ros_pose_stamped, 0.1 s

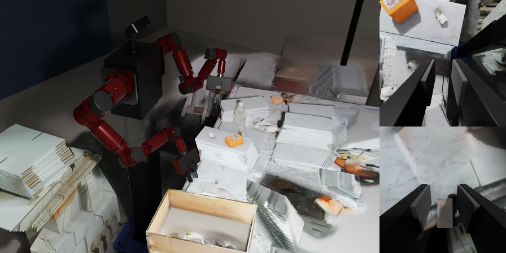R 393 -176 22, 40 -16 -90, -37 -93 0, 32. L 397 249 270, 3 -38 -93, -100 -9 1, 22. Camera 869 -1536 1344, -28 78 -56, 94 34 0
right_pose: {position: {x: 0.3927, y: -0.1760, z: 0.0221}, orientation: {x: 0.958, y: -0.182, z: 0.217, w: 0.042}}
right_gripper: {position: 0.0324}
left_pose: {position: {x: 0.3967, y: 0.2494, z: 0.2702}, orientation: {x: 0.725, y: -0.661, z: 0.140, w: 0.131}}
left_gripper: {position: 0.0216}

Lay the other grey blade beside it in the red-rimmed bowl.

right_pose: {position: {x: 0.3934, y: -0.1780, z: 0.0201}, orientation: {x: 0.958, y: -0.181, z: 0.218, w: 0.043}}
right_gripper: {position: 0.0316}
left_pose: {position: {x: 0.3967, y: 0.2493, z: 0.2703}, orientation: {x: 0.725, y: -0.661, z: 0.141, w: 0.132}}
left_gripper: {position: 0.0222}
